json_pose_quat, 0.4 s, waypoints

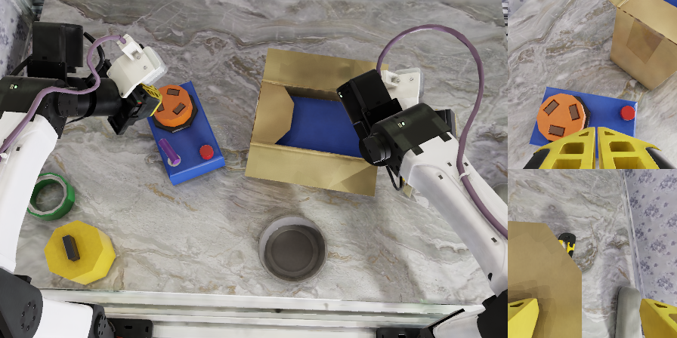R 352 -253 202, 50 -53 -68, -16 -83 53, 69. L 379 192 238, 41 -57 -71, -81 -58 -1, 0. Camera -3 -5 935, 35 3 -94, 4 -100 -2
{"right": {"position": [0.352, -0.253, 0.202], "rotation": [0.291, 0.918, 0.001, 0.271], "gripper": 0.069}, "left": {"position": [0.379, 0.192, 0.238], "rotation": [0.170, 0.822, -0.424, 0.339], "gripper": 0.000}}

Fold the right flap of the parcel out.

{"right": {"position": [0.350, -0.260, 0.185], "rotation": [0.270, 0.923, 0.008, 0.274]}, "left": {"rotation": [0.170, 0.822, -0.424, 0.340]}}
